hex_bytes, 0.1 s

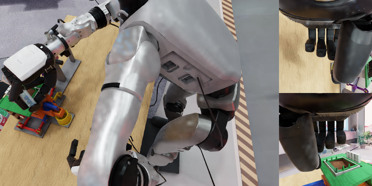R -316 533 267, -14 86 -49, -54 -48 -69, 23, tips 5 92 209, -10 163 199, -14 79 131, -32 79 122, -51 87 115. L -162 601 190, -41 7 91, 79 -48 39, 60, tips -52 -77 189, -71 -190 183, -50 -79 119, -66 -78 108, -83 -83 96. Camera 879, 0 87 49, 100 0 0

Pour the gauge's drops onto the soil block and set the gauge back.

7FE8067F17E586483BFFF80080080080080080080080080080080080080080080080080080080080080068A800800800800800800800800800800800800800800800
